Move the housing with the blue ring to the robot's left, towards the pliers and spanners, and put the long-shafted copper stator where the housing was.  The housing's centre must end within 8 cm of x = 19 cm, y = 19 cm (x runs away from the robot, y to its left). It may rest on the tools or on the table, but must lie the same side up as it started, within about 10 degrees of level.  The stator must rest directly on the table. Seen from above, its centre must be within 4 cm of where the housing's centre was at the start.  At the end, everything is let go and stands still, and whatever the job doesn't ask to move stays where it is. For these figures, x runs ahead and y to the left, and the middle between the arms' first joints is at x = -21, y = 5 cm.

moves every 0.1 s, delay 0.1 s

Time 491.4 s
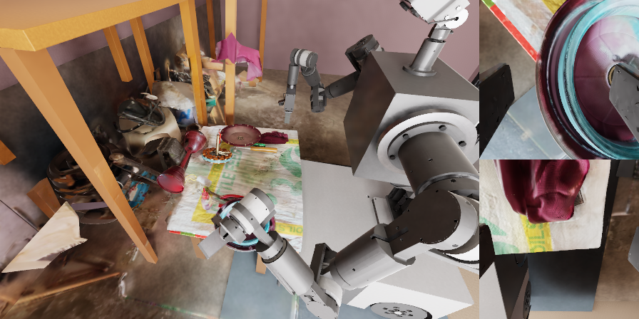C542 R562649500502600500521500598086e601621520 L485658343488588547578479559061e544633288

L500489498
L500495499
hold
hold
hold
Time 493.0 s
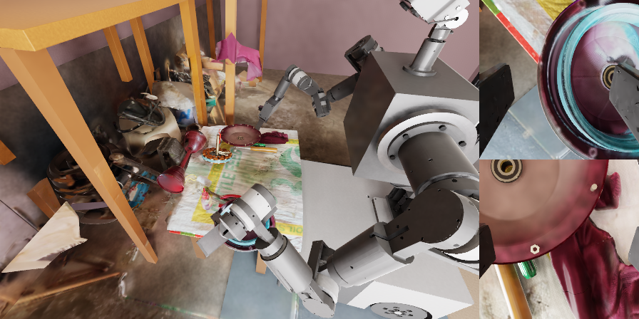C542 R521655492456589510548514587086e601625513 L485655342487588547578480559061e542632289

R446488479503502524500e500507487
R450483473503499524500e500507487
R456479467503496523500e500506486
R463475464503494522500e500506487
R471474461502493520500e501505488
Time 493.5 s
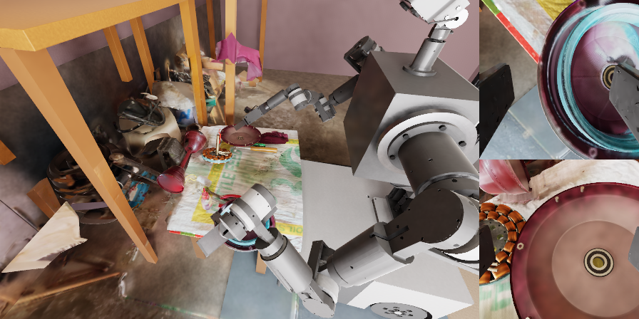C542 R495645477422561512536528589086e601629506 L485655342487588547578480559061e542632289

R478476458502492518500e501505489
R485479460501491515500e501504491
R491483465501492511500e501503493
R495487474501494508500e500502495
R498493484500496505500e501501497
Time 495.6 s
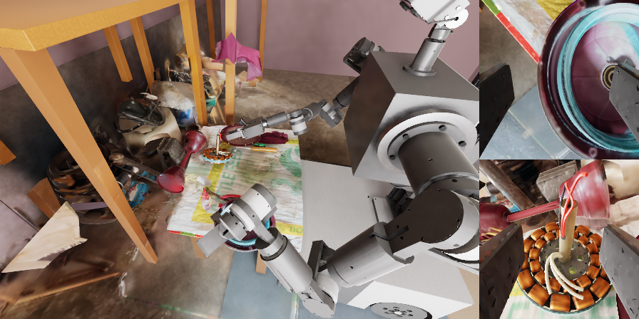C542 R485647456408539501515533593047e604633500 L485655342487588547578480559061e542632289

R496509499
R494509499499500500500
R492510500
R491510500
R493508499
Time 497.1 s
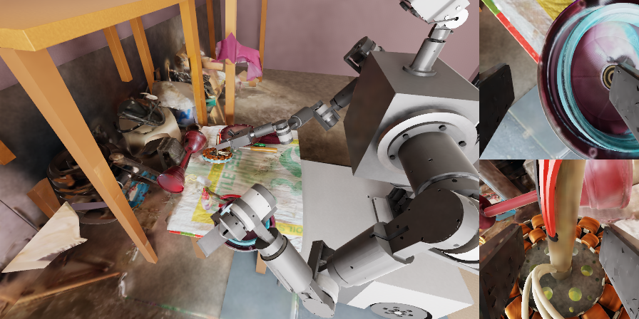C542 R473660455408540501516535592047e598632494 L485655342487588547578480559061e542632289

R495501500500500500460
R499500500500500500460
R500500500500500500477
R500500500499500500488
R500500500499500500488
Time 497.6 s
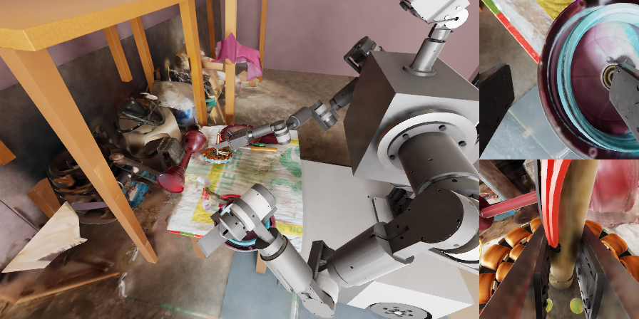C542 R471660455408540501515533593014e596631494 L485655342487588547578480559061e542632289

R500500500499500500488
R499496496
R498492493
R498491492
R498491491
R498488492
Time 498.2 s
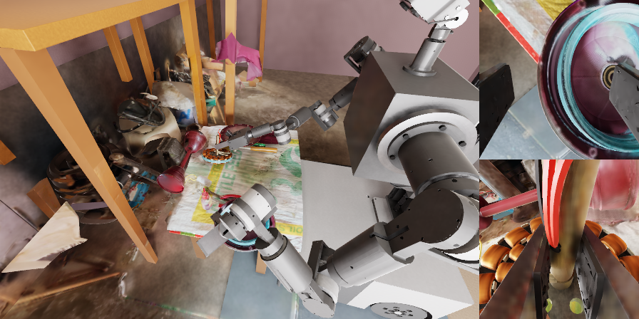C542 R471660453409542502517533593013e595631493 L485655342487588547578480559061e542632289

R498486494
R498485497
R499485498
R499489498
R499495499
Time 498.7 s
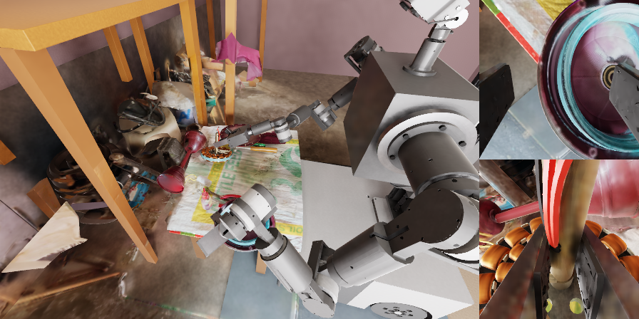C542 R470654451409542502517533593013e593630492 L485655342487588547578480559061e542632289

R499497499
R499497499
R499497499
hold
hold
hold
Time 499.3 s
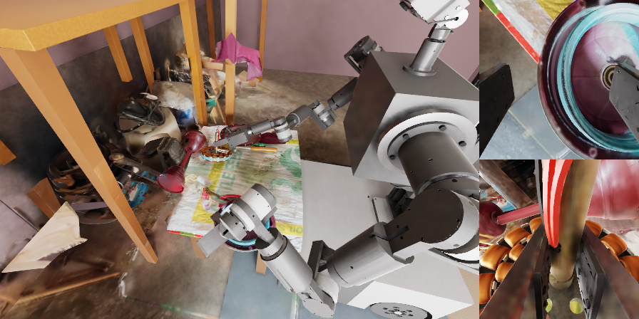C542 R470654451409542501517533593013e595630493 L485655342487588547578480559061e542632289

hold
R505502498e503502501
R520505492501497500490e513506504
R538510485502494500490e526512508
R554512480503493500490e537514511
R566510478502493500490e544514512
R571505478500492499490e548511513
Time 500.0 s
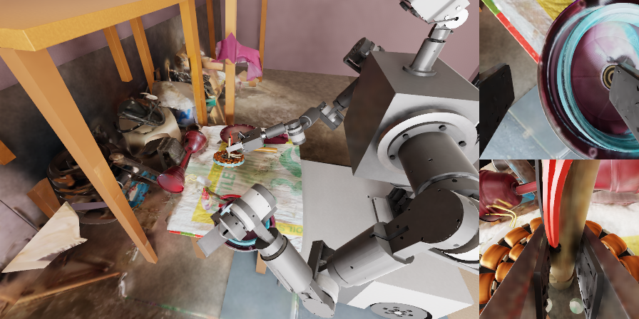C542 R489657443409541494508531595013e605634496 L485655342487588547578480559061e542632289

R570500481499493499490e547507512
R562495485498495499490e542503511
R548494490498496499490e533501508
R530495494498497499490e522500505
R511499499e508500502
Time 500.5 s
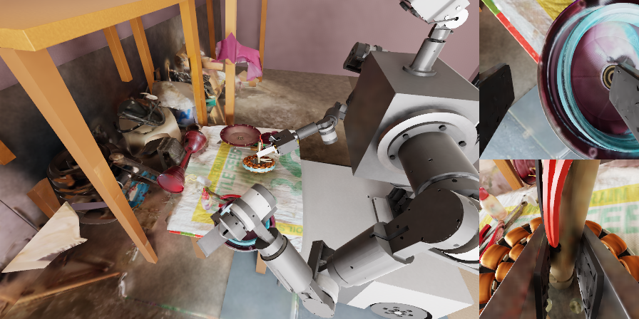C542 R521654434411542482497534594013e626637501 L485655342487588547578480559061e542632289

R502500500
hold
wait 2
R501505503
R502511506
R502509505
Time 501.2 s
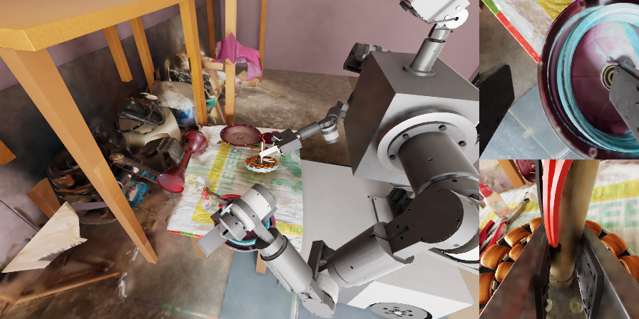C542 R522656435411542482497534594013e629637503 L485655342487588547578480559061e542632289

R501509503
R501512503
R501510502e507501497
R500507501e506502495
R501508500
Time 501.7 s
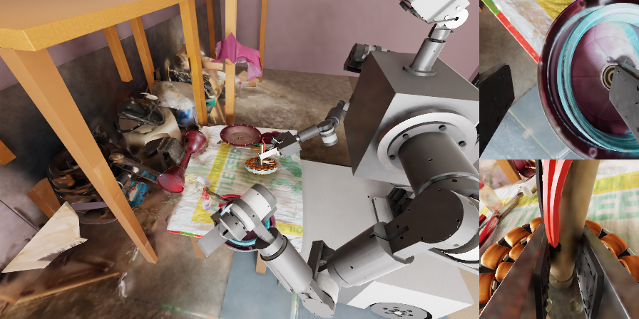C542 R522660436411541482496533594013e632636504 L485655342487588547578480559061e542632289

R501506500500501499540
R501504500500501499540
R501503501501500499531
R501503501500500499508
R501503501
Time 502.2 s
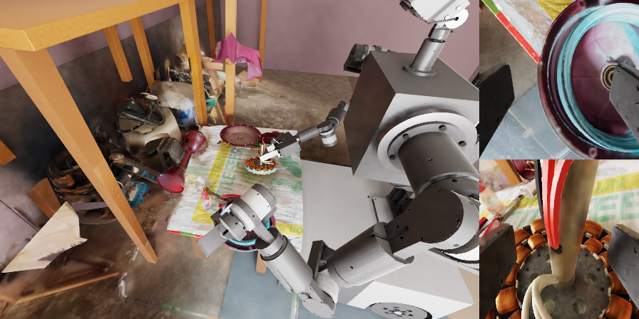C542 R522660436410540482497535594060e632637503 L485655342487588547578480559061e542632289

R500503501
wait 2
R506497501
R510494502
R511494502
R511493503
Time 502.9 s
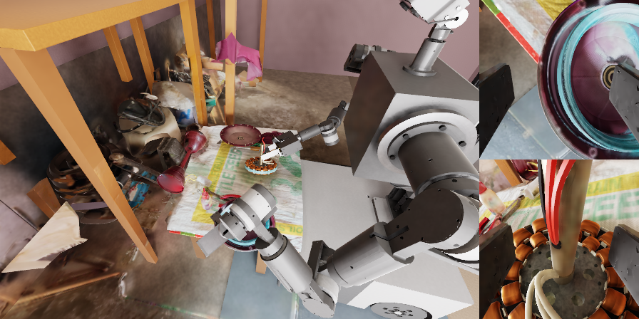C542 R524658437410540482497535594060e634636503 L485655342487588547578480559061e542632289

R510492502
R509492502
R509491502
R509490502e513500496
R508490502e514500494
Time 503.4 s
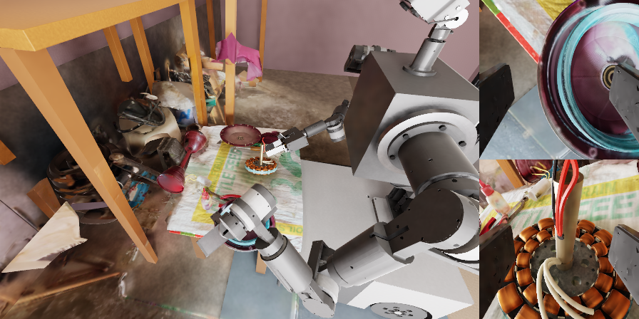C542 R530654438410541482497534594060e638636504 L485655342487588547578480559061e542632289

R507491502
R507489501
R507489501
R504495501
Re505500497
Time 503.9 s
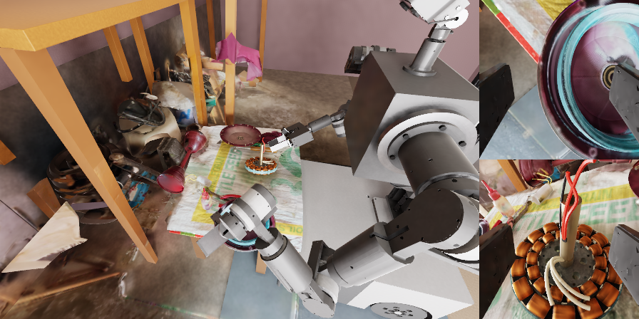C542 R533648439410540482497535594060e642635503 L485655342487588547578480559061e542632289

Re504501497
hold
hold
hold
hold
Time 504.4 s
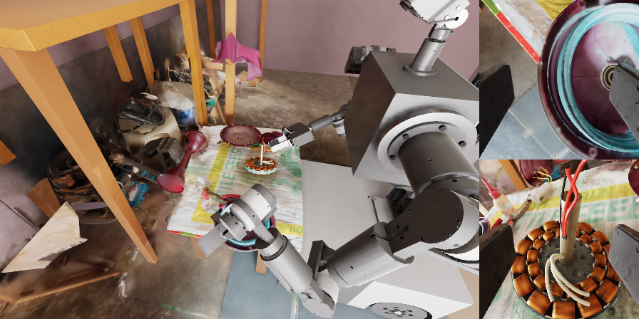C542 R533648439410541482497535594060e643635503 L485655342487588547578480559061e542632289

hold
hold
hold
hold
hold
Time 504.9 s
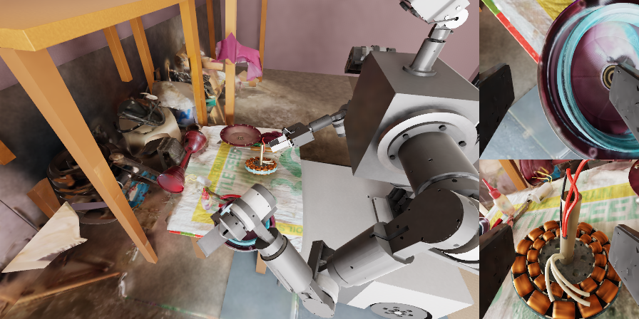C542 R533648439410541482497535594060e643635503 L485655342487588547578480559061e542632289

hold
hold
hold
hold
hold
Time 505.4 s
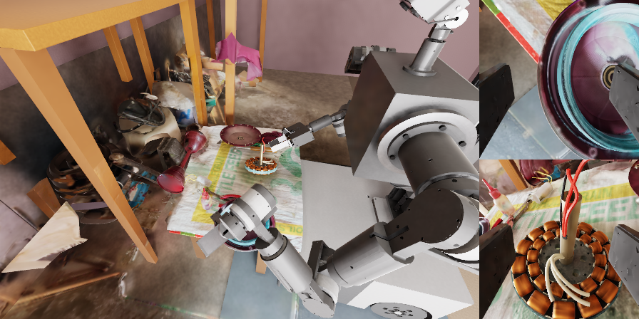C542 R533648439410541482497535594060e643635503 L485655342487588547578480559061e542632289

done
